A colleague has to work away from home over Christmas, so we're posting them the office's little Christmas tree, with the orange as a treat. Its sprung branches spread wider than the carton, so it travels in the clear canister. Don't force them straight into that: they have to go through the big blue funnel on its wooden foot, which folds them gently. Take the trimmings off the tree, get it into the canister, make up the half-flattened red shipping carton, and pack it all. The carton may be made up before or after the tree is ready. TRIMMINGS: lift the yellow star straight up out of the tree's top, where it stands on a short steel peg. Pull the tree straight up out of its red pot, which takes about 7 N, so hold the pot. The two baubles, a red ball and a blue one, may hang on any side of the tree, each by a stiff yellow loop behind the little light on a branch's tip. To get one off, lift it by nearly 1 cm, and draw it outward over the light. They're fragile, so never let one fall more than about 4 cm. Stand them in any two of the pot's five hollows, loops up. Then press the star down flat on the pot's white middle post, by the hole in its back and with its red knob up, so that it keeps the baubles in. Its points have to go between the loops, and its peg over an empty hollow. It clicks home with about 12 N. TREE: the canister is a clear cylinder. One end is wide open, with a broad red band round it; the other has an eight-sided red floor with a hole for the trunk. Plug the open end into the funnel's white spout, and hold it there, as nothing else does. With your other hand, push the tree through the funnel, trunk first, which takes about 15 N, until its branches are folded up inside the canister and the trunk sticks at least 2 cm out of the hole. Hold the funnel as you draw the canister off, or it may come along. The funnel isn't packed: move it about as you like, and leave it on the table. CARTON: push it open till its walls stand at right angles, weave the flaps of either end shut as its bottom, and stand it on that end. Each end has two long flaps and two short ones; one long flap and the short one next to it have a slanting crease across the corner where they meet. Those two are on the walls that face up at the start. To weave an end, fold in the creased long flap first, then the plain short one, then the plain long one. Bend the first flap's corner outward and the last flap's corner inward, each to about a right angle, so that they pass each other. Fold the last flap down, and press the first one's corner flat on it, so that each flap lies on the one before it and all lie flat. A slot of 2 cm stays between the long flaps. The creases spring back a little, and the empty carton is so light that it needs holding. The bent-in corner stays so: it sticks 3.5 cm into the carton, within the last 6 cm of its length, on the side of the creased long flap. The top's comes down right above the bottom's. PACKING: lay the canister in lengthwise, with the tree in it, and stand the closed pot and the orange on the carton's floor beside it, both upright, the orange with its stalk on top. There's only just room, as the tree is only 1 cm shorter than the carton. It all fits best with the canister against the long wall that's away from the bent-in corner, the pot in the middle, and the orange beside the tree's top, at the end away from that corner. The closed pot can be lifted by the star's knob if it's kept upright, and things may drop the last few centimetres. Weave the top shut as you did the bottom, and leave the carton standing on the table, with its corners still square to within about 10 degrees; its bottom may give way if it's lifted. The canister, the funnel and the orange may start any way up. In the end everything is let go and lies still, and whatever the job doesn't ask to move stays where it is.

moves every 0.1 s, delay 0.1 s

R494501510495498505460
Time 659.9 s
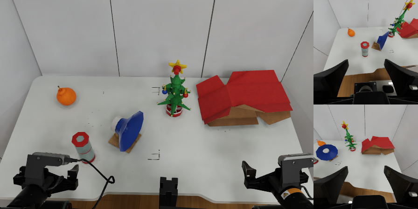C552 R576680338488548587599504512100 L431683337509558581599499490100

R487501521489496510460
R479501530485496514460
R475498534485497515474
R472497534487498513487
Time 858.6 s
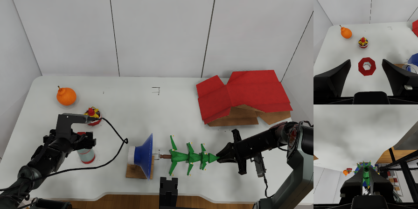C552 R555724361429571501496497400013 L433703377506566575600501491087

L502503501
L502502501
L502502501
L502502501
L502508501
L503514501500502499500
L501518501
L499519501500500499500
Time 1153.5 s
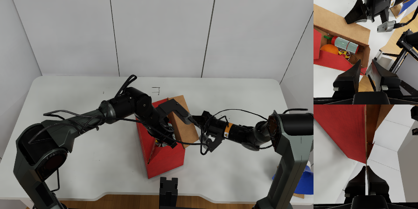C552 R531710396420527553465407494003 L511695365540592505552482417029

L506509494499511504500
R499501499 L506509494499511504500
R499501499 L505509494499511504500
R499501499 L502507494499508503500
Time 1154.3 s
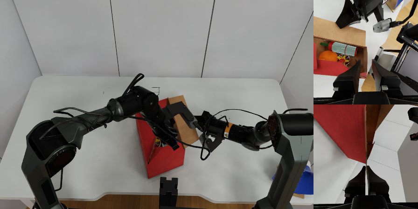C552 R531710396420527553465407494003 L514697365538593500540484410029

L498505494498502502500
L498505494498502503500
L498505494498502503500
L498505494498502502500
L497505495499502502500
L497505495499502502500
L497505495498502502500
L497505495498502502500
L497505495499502503500
L497505495499501503500
L500510494498501502493
L502516494498502502493
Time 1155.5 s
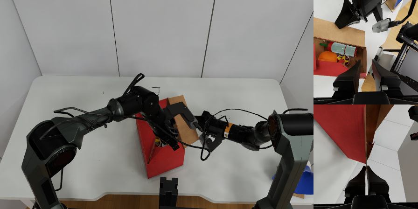C552 R531710396420527553465407494003 L514697365538593500539484410028

L503521494498502502500
L504524494498502502500
L504522494498502502500
L503519494498502502500
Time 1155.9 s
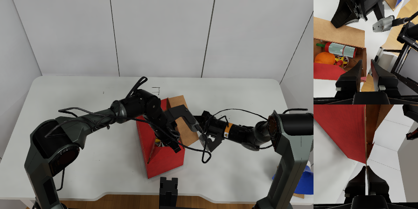C552 R531710396420527553465407495003 L516701364538593499539483410023

L502517494498502502500
L501516494499502502500
L500514494499502502477
L499511494499502502477
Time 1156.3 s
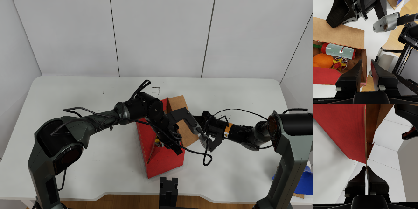C552 R531710396420527553465406495003 L517704364538593499539483410023

L498509494498502502491
L498508493498501502500
L498508493498501502500
L498508494498500502500
L498508493498501502499
L498508493498501502499
L498508493498501502499
L498508493498501502499
L497508494498503502499
L497507496498506502499
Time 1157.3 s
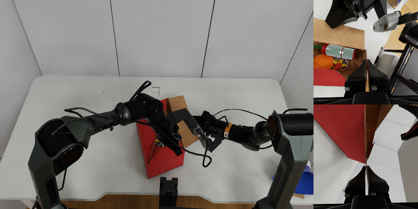C552 R531710396420527553465407494003 L517705364538593499538484409003

L497507497498508502499
L497507497499511502499
L497506498499513503499
L497506498500515503499
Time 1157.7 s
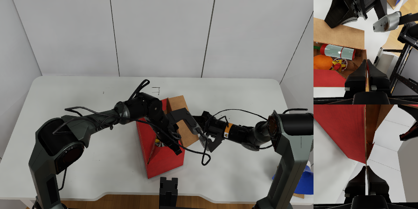C552 R531710396420527553465407494003 L517705365539592497537481409002

L497506498501516503499
L497505498501517502499
L497505499502517502499
L497505499502517502499
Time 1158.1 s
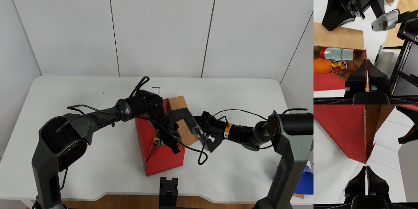C552 R531711396420528553464407495003 L517705365538592493529481406002

L498505499502517502499
L498505499501517502499
L498505499501516502499
L498505499501516502499
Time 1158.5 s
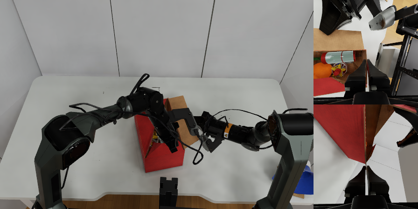C552 R531711396420528553464407495003 L517705366537592490519482403002

L498505498501513502499
L498505498501510502499
L498505497501508502499
L498505497501507501499
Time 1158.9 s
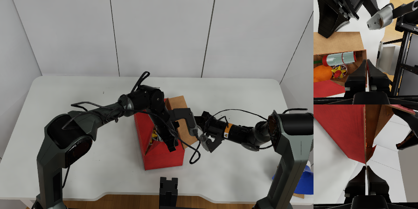C552 R531711396420528553464407495003 L517705367536592488513482402002

L498505497501507501499
L498505497500507502499
L498505497500507502499
L498505497501507502499
L498505497501507501499
L498505497501507501499
L498505497501507502499
L498505497500507502499
L498505496500507501499
L498505497501507501499
L498505497501506501499
L498505497500506502533
L498505497500506502533
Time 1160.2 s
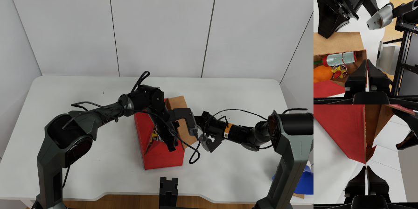C552 R531711396420528553465407495003 L517706367536593487511482402007

L498504497500505502522
L498501498500503501500
L498500499
L498500499
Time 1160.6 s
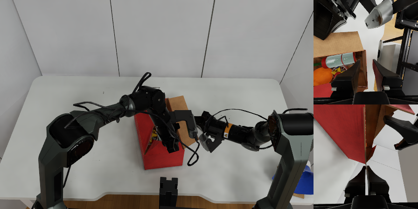C552 R531711396419527553465406495003 L517707366535593486508482402033

L497500498
L497500498
L497500498
L497500498
L497500498
L498500499
hold
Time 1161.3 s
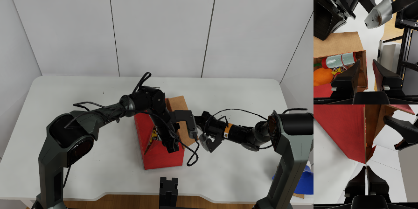C552 R531711396419527553465406495003 L517707366535593486507483402033

L497501498499497500483
L496502496498494500483
L496501496498494500491
L499499498499496500482
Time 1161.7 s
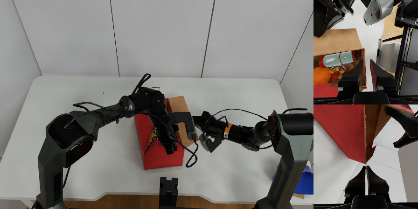C552 R531711396419527553465406495003 L516708365533593485508481402018

L501497501500497499483
L500497500500498499495
L502496497
L502497497
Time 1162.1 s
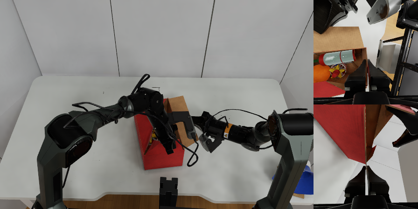C552 R531710396419527552465406495003 L515708366534593486512481403003

L502497497
L502497496
L501496496
L501496496499498499499
L502497495499496499499
L502497495499495499499
L502496494499493499499
L502497494499492499499
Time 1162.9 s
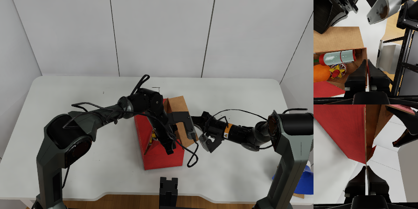C552 R531710396419527552465407495003 L515708365534593487513482402002

L501496493498490499499
L502496493497490499499
L502496494497490499499
L502496495497491499499
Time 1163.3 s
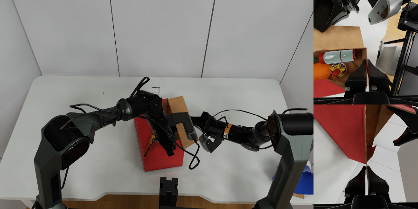C552 R531710395419527552465407494003 L515709365535593490517483403002

L502496495498493499499
L502496496498494499533
L502496496498495499533
L502496497498496499522
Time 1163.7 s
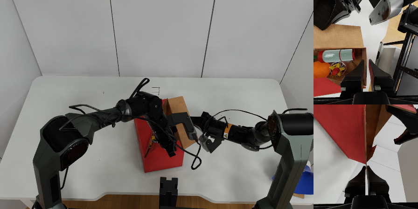C552 R531711395419527552465407494003 L515708364535593490521482404012

L501497498
L500497499
L500497499
L500498499
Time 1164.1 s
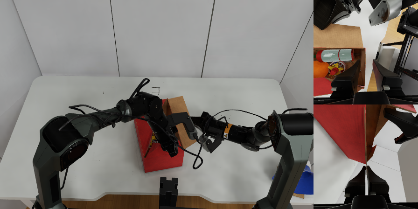C552 R531711395419527552465407494003 L516708363536593490523481405033

L500498499
L500498499
L500497499
L500497499
L501497500
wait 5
L496488501
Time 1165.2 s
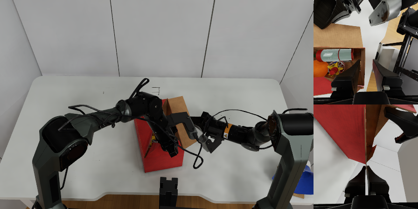C552 R531711395419528552465407495003 L516708363536593490524480405033

L492477502
L488469503
L486466504
L484473513501493500500
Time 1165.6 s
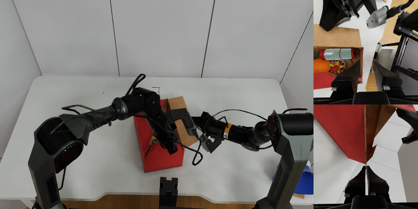C552 R531711395419528552465407495003 L515701363537592490524480405033

L483480519501486500500
L484490525501480499500
L486495528501477499500
L488499529501476498500
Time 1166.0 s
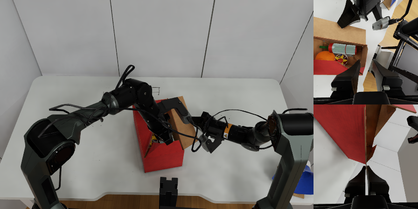C552 R531711395419528552465407495003 L510695366539592493534479409033

L488501529501475498500
L487502531502475498500
L486502532502475498500
L486504537501476497467
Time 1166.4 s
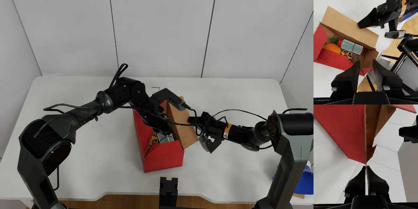C552 R531711395419528552465407495003 L507694374541591504557477421033

L486505541501476496467
L486508545501479497481
L487513547501482499500
L489513543501486501500
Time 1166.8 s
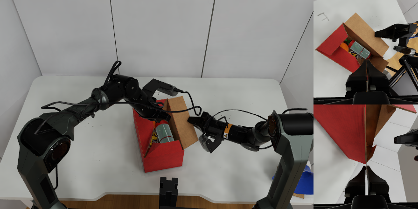C552 R531711395419528552465407495003 L503695385543589515575474439000

L491512545502488500500
L491511547502489499500
L492510543502490499500
L491511541502491499500
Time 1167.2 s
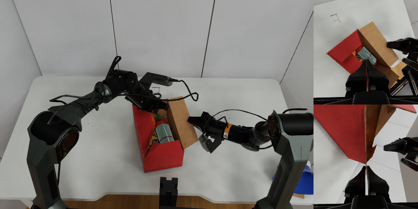C552 R531711395419528552465407495003 L500700399540589520584473452000

L492511538502492499500
L494509530502494499500
L496511521502496499500
L498513515502497499500
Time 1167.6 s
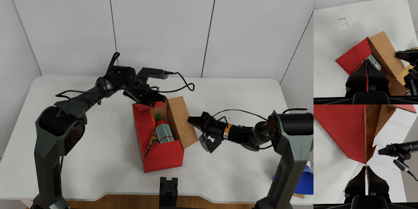C552 R531711395419528552465407495003 L498703408539589523587473459000

L499510511
L499511506
L498513502
L498515501
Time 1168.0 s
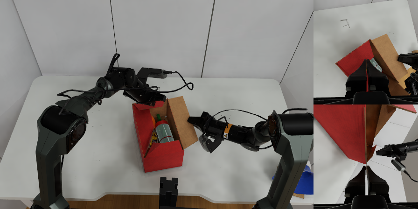C552 R531711395419528552465407495003 L498705410540588525587472461000

L499514501
L500510502
L500510501
L501511500
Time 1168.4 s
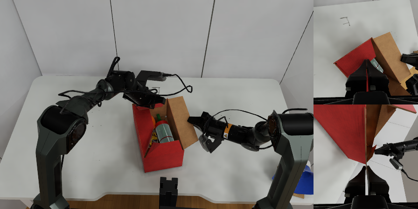C552 R531711395419528552465407495003 L497708410540588525588472462000

L501513499
L500512498
L500510498
L500508499
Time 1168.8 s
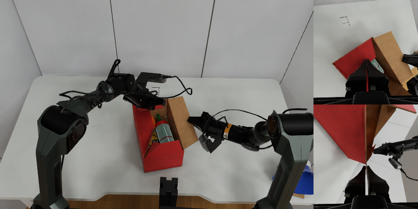C552 R530711395419528552465407495003 L498710409540588526588472462000

L500507499
L500506499
L500506499
L500506499
L500506499
L500506499
L500506499
L499506499
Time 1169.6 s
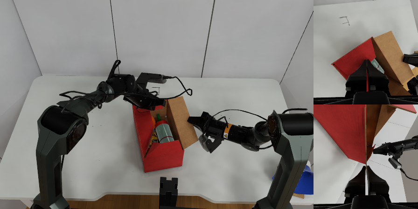C552 R530711395419528552465407495003 L498710409540588526588472461000

L499505499
L499504500
L499504500
L499503500
L499503500
L499503500
L499503500
L499503500
L499503500
L499502500
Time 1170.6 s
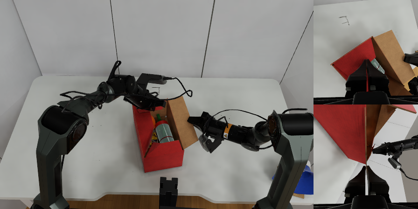C552 R530711395419528552465407495003 L498711409540588526588472460000

hold
hold
hold
L500505499
L500510498
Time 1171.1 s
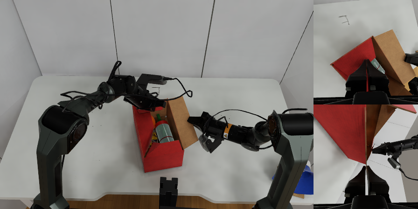C552 R530711395419528552465407495003 L498711409540588526588472461000

L500514498
L500516498
R500500500500500500519 L500511499
R500500500500500500519 L500509499
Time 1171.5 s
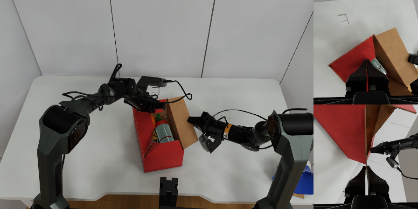C552 R531711395419528552465407495006 L498714409540588527587472460000

R499498499502499500512 L499508498
R497493499505498501500 L499508498
R497493499505498501500 L499508498
R497493499505498501500 L499508498
R497492499505498501500 L499508498
R497492499505498501500 L499501498
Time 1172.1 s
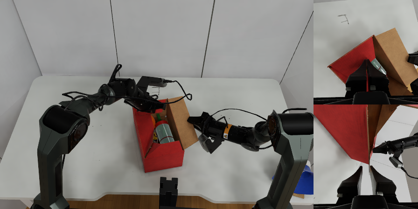C552 R531713395420531552464407499020 L498714409540588527587472460000

R498493499504498501500 L499494499
R507491494504499501500 L498488499
R516488488504499501500 L497483499
R522485483503498501500 L489476494499501501500
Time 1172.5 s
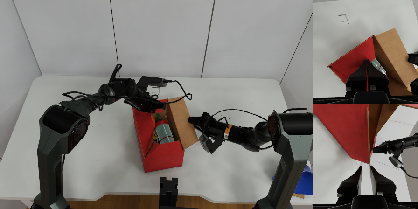C552 R533713395421530553464407499020 L498714409540588526587472460000

R524484481502497501500 L481471490500502501500
R516490488495499505500 L476466487501502501500
R508496496489500507500 L473464486502503500500
R502501504485502509500 L475467486502503500500
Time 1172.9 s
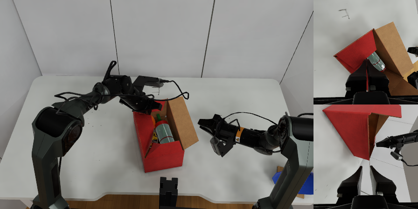C552 R540711391421532552465406504020 L493709404538590521587472459000

R499503509483502509500 L478470488503503500500
R499507513482503509500 L487476493502502499500
R499508513482503508500 L493481497
R497508513482503508500 L497485500
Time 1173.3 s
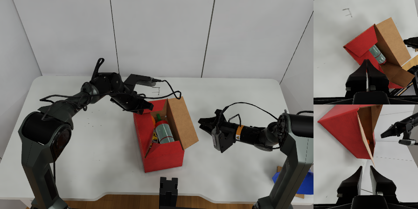C552 R541713393420534549474406523020 L487704400538590520586474457000

R496508513482503508500 L499486501503499498500
R492507512482503508480 L500485502503499498500
R490507511482503508480 L500485502503499498500
R487506510482502508493 L500485503503499498500
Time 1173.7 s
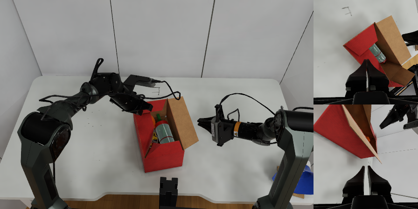C552 R540718398420538546487413548004 L486704399538591519586474456000

R485505510482502508500 L499485504503499498500
R484504509483502508500 L499484504503499498500
R485503507486502507500 L499485503503499498500
R488502506489501505500 L500484503503499498500
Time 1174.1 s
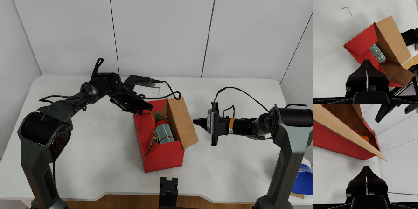C552 R537721401418540541498426567000 L486704399538591519586474456000

R491499504494499503500 L500485503503499498500
R492498504495499503500 L500485503503499498500
R491498504495499503500 L499484504503499498500
R490499504494499503500 L499485504503499498500
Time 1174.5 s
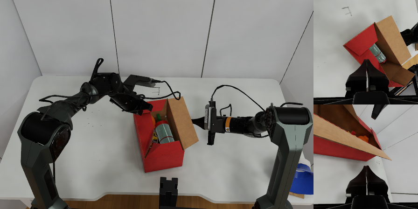C552 R534723403418542539503435576000 L486704399538591519586474456000

R490499504494500504500 L500485503503499498500
R492499504496499503500 L500485503503499498500
R494497502 L500484503503499498500
R496495502 L500484504503499498500
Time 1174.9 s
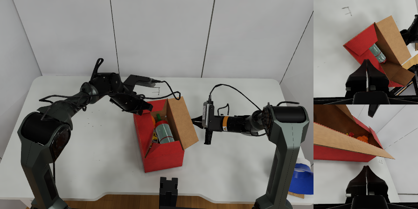C552 R532724404417542537507442581000 L486704399538591519586474456000

R496495501503498500500 L499485504503499498500
R496495501503497500500 L499485504503499498500
R496495501503497500500 L500484504503499498500
R497494501503498500500 L500484503503499498500
R497494500503497500500 L500485503503499498500
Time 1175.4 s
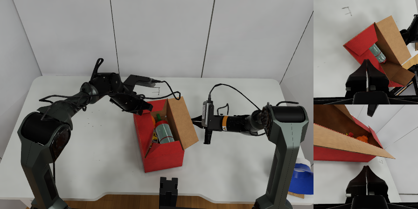C552 R532725404417542537507443582000 L486704399538591519586474456000

R497495500503497500500 L500485503503499498500
R497494500503497500500 L499484504503499498500
R497494501504498500500 L499485504503499498500
R497494501504498500500 L499485504503499498500
